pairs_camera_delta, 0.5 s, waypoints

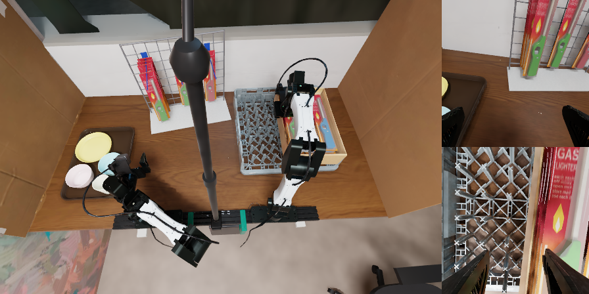R 270 -150 940, -2 13 99, 99 -11 3, 49. L -365 43 872, -10 -79 60, 99 -16 -6, 91. Camera 976, -1 -49 -87

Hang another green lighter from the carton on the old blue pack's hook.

R: position x=+135 y=+18 z=+15 rotation rx=-16.2 ry=+2.8 rz=+3.6 grip=+1 | L: position x=+0 y=+0 z=+0 rotation rx=-0.1 ry=+0.1 rz=+0.1
